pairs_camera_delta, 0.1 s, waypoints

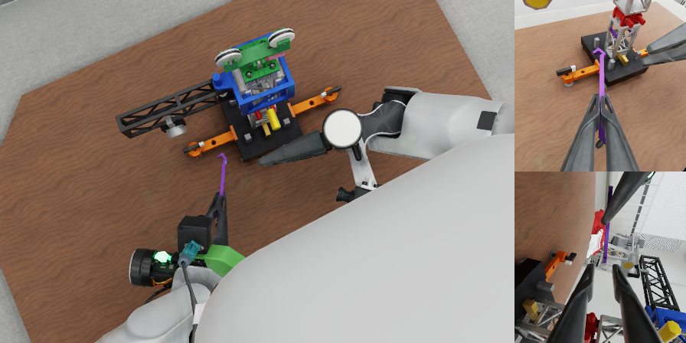R 17 -9 713, -94 32 15, -16 -2 -99, 17. L -43 35 711, 14 -82 55, 99 7 -13, 3. Camera 817, 0 -17 -99

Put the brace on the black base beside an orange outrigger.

R: position x=+0 y=+0 z=+0 rotation rx=-0.2 ry=-0.1 rz=+0.0 grip=-1 | L: position x=+5 y=-1 z=+1 rotation rx=+0.1 ry=+0.2 rz=+0.4 grip=-3
